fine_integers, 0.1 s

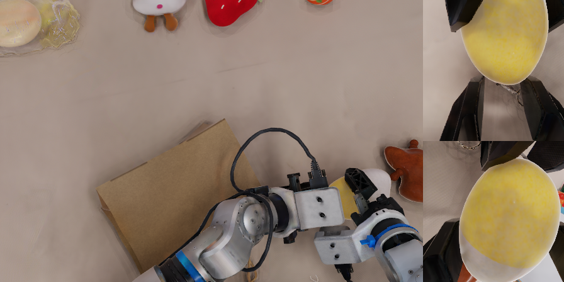R 303 -215 58, 73 3 -68, 65 28 71, 64. L 301 -169 46, 17 -78 -60, -96 0 -27, 29. Camera 141 23 817, 34 -6 -94, -17 -99 0
30280,-21530,5817,14357,19502,6600,6367,30082,-16852,4583,16351,-18625,10790,2876

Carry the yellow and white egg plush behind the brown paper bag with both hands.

30282,-21530,5819,14354,19502,6601,2498,30062,-16824,4576,16340,-18634,10788,1183
